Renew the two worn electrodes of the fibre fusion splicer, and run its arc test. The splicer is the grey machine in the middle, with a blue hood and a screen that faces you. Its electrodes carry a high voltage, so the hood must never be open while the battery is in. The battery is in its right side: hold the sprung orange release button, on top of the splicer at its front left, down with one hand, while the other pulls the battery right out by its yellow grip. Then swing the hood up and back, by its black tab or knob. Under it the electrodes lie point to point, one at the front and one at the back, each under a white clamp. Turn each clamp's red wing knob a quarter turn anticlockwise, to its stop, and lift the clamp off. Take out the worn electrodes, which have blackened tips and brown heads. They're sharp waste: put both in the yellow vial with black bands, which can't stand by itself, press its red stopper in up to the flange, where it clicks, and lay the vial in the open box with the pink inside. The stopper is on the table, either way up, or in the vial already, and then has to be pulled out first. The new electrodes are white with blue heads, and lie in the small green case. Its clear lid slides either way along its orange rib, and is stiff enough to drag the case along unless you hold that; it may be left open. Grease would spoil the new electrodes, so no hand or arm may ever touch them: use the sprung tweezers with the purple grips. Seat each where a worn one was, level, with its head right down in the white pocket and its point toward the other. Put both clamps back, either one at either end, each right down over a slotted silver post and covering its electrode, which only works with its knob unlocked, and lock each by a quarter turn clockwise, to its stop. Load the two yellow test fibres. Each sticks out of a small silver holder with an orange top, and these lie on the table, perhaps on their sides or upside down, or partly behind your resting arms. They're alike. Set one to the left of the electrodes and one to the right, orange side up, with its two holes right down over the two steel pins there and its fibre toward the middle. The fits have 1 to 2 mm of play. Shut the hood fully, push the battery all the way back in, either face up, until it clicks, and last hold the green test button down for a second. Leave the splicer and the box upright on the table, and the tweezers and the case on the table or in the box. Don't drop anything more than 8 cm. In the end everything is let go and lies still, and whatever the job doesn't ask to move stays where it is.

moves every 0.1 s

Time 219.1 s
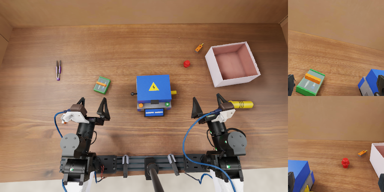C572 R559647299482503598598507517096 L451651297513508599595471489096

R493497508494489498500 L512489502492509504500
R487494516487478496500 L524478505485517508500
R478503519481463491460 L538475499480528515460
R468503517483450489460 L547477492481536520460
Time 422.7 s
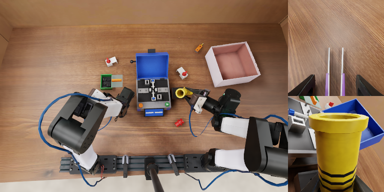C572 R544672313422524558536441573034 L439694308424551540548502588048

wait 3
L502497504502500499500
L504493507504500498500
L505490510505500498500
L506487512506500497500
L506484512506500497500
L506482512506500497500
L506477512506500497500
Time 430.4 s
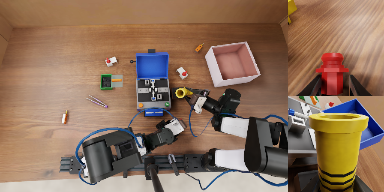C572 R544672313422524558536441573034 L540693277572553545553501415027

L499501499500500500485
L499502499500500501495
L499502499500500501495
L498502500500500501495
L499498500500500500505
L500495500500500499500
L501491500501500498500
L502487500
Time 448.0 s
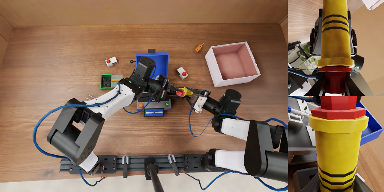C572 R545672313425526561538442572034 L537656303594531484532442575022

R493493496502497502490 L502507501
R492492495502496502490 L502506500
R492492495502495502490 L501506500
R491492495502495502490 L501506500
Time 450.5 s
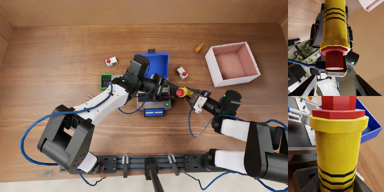C572 R545672313426526562540442571034 L530652302592535485532449580044

L447475522508506515500
R513483506497506498490 L441482547521510519500
R526465511494512496490 L439498561531515521500
R540449532495523491490 L434525561532517528500
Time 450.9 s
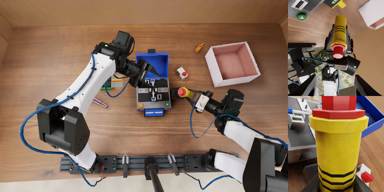C572 R548669312430535563544452576034 L511646314580557481548458577044

R548446549495531487490 L431535561530518533500
R551464544488538488490 L427535559528518536486
R552477534483542490490 L423534558526517538486
R551483524481544493490 L420535556523515539493
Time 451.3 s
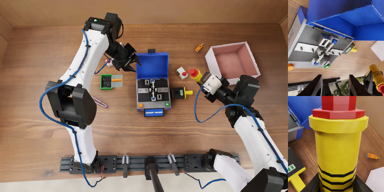C572 R562660323459554574564459565034 L491655334553584490572461558031

R550484519481544495490 L417536555521514541500
R552484523482545498490 L415536554519513542500
R554485528483546500490 L414534552518512542500
R554491533482546503490 L423534543515510537500
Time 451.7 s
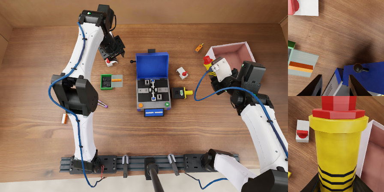C572 R576658328491573568586471542034 L470665352519598507588480542031

R553495533481546505490 L432534537513509533500
R552494534484545508490 L452532519506506523500
R552492535486546510490 L468535502498504515500
R552493534488546512490 L480529494495502509500
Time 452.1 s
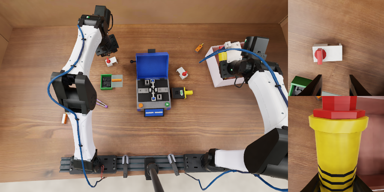C572 R590659338509588547599486507034 L459671361500598519593493536031

R554495535489547513490 L485521494495501506500
R551502533492546515490 L487515494496501504500
R548508532494545516490 L488514494496500503500
R537519524496540515490 L488514494496500503500
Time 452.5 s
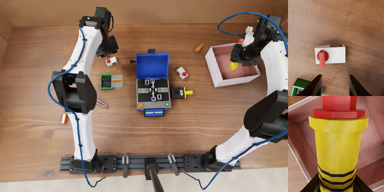C572 R605661347512595530593500464034 L458673360499598519594495535031

R527527519498534514490 L488513494496500503500
R514520510499522510490 L490510496497500503500
R507509505500513506490 L494507497
R504499504501507503490 L498505498
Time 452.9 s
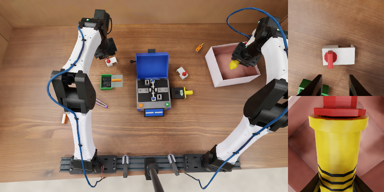C572 R609668349509596525583506444034 L456675359496599516594498535031

R504496504501504501490 L500503499
R504497504
R505498503
R504500502
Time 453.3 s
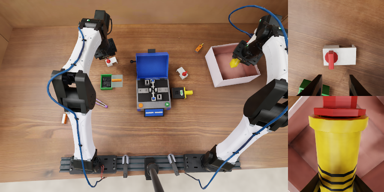C572 R610666350510596526581507442034 L456676359496599516594498535031

R503503500
R502503500
hold
hold
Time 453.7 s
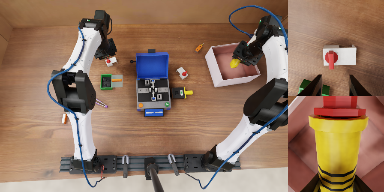C572 R610667350509596525581507441034 L456676359496599516594499535031

hold
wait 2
R500516499497499501490 L497510501
R499532499493499502490 L494520502500499500500
R498547499490499504490 L493524500
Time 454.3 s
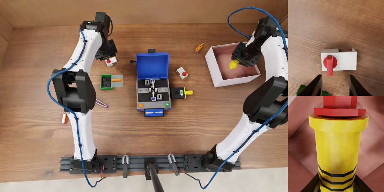C572 R610673350508597521581506441034 L455680360496598517594498535031

R498552499489499504490 L492523500499498501500
R498545499490499504490 L494517500
R499536501491500503490 L495512500499498501500
R499525501491500503490 L496507501
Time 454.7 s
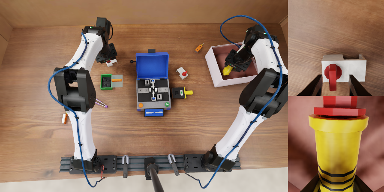C572 R610688349503600508580502441034 L454686360495599516593499536031

R499519501491500503490 L496505501
R499513501495500502490 L497502502
R499510502 L497499501
R499505500 L496499501
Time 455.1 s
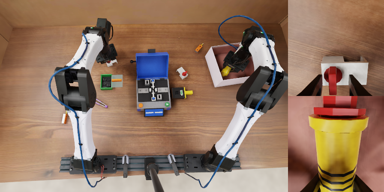C572 R610692349501600502580501441034 L454687360495599515593499536031

R498504499 L496499501
R498505499 L497499501
R498504499 L497499501
R498504499 L498499501
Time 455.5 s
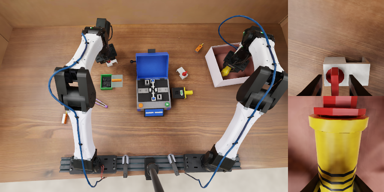C572 R610692349501600502580501441034 L454687360494599515593500537031

R498504499
R498504499
R498504498
R498504497
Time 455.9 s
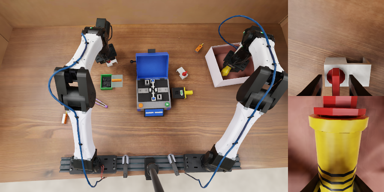C572 R610692350501600503580501440034 L453687360494599515593500537031

R498504497
R498504497
R498504497
R499504497
R499504497
R499504497
R499504497
R499504497
R499504497
R499504497
R499504497
R499504497
R499504497498500500523 L500499501501500500469
R499504497498500500523 L500499500501500500469
R500503498499500500514 L500499500500500500491
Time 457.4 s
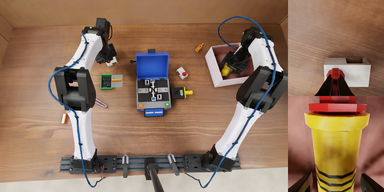C572 R610694349500600502580501440056 L453687360494599516593499537007

L500500500500500500494
L500499500500500500494
R500498501 L500499500500500500494
R501492504502499499500 L500493503502500500494
R503486507504499498500 L501486506504500500494
R504480509505500498500 L501480507505500500494
R504474511506500498500 L501475509506500500494
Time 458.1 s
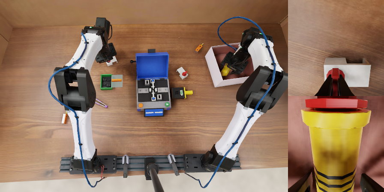C572 R610694349500600502580501440056 L453686361494598517593499537007

R504471511506500498500 L501473507506500500494
R503469510506500498500 L501473504504500500494
R503464508505500498500 L501466501503500500494
R502457507506500498500 L501458503504500499494
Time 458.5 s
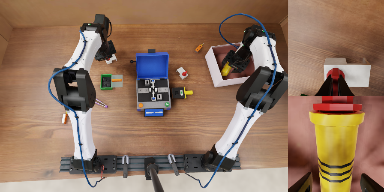C572 R610690350500600502580501440056 L453682362494598517593499537007

R503452509511500496500 L506440501505502499494
R502450506514500495500 L510424497504504499494
R501445503516500495500 L527424488505508499494
R501443501517500494500 L543438482505511499494
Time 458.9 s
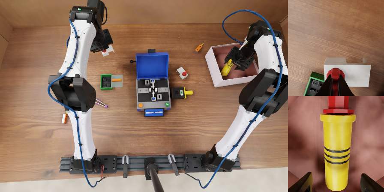C572 R610681350504599511580503440056 L455661359494598519593498536007

R500447500516500494500 L561465464500514499494
R499451497515500495500 L572470458502515499494
R479451495508489497500 L571473452503513499494
R459448494502478499500 L567478451502511499494
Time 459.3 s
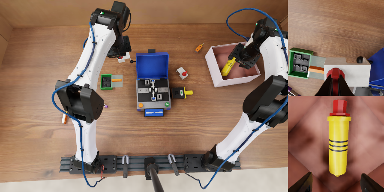C572 R608672348506598518582505443056 L477655346497598517598499520007

R436462494498463500500 L564487450501510499494
R423473501499452500500 L563493451500509500494
R418482499498447500500 L560505453500509499494
R418487495497445499500 L554515456500509499494
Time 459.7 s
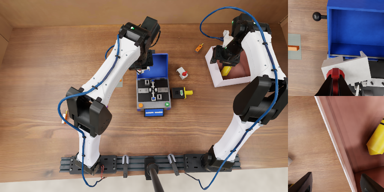C572 R583670346498600509599504485056 L498658332499599516600500507007

R419492494497445498494 L532524468500506500494
R420497493496444496494 L516528479500504500494
R434504495497452496500 L504515487
R449512499497460495500 L500500490
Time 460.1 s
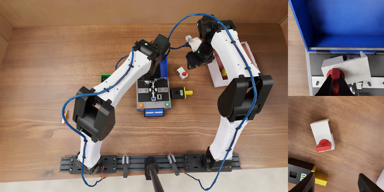C572 R556672343496600500593504537050 L503668326499599514600501503007

R475515501499475496500 L500490494
R493514504501486497500 L501488495
R501506503502493498500 L501488494
R502503500501496498500 L501489494
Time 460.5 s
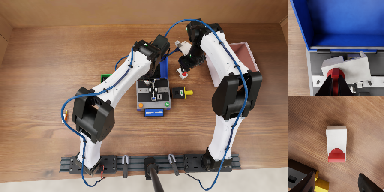C572 R552677343498600498586503550050 L503668326499599515600500503007

R502500500501497499500 L502490495
R501498501501497499500 L502495496
R501497500 L502500497
R501497501 L501502498
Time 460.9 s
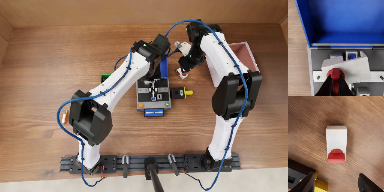C572 R552678343499600498586502551050 L503665325500599517600499502007

R501497501
R500497501
R500497500
R500497501
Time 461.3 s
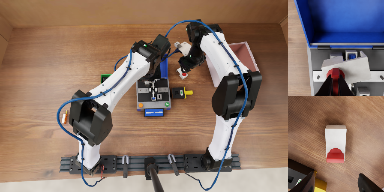C572 R552678343499600498585502553050 L504665325500599517600499502007

R500497500
R499497500
R499497500
R499497500
R499497500
R499497500
R499497500
R499498500
R500498500
R500498500
R500498500
R500498500
R500498500
R499498500
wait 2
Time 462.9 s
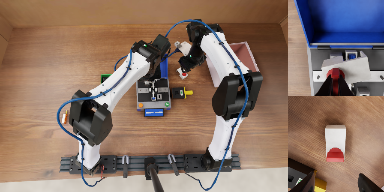C572 R552677343499600498585501553050 L504665325500599517600499502007

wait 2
R499511500 L501505501500507500494
R499521500 L501508501500515501494
R499525498 L501509500500522501494
R500524497 L500506499500525501494
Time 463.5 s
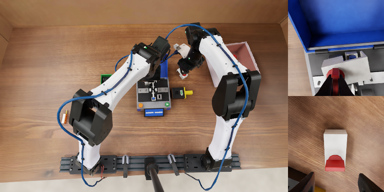C572 R552682343499600500585501553050 L504668325501598517600501490007

R500520498 L500502499499519500494
R500518498 L500497500500512499494
R500515498 L501495501500507498494
R500514498 L500495501500504498494
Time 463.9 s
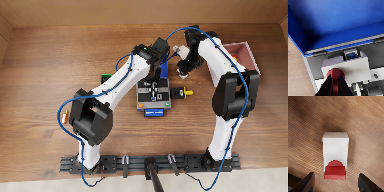C572 R552685343499600501585500553050 L504669325501599517598502478007

R500513498 L500495501500503498494
R500512498 L500495501500502498494
R500511498 L501495500
R500511498 L501495500
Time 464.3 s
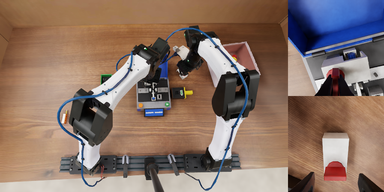C572 R552685343499600501585500553050 L504669325502599516597502476007

R500511498 L500495501
R500511498 L499496501
R500510498 L499497501
R501510498 L499498501
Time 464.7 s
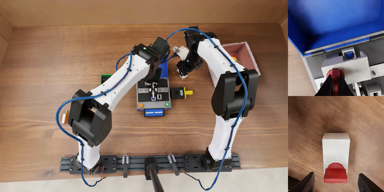C572 R552687343499600500585501553050 L504668325503599517597501475007

R500506499
R500503499
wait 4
L499502501500499499494
L498503502
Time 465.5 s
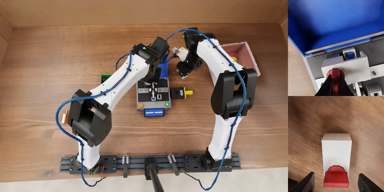C572 R552688343499600499585501553050 L504668325503599517597501476007

L498503502
L499504500
L500503499
L500504499
